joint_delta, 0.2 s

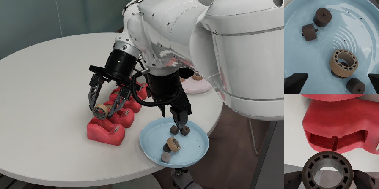R joints -19 -76 -6 -69 -138 -23 -25, 492 163 86, 21 64 -74, -97 5 -24, 41. L joints 9 -30 12 -115 -3 15 -70, 301 162 99, -11 -14 -98, -78 62 0, 56. Camera 192 712 562, 26 -78 -57, -95 -32 0

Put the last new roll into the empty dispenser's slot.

R504484493523489513493459 L500500500500500500500499
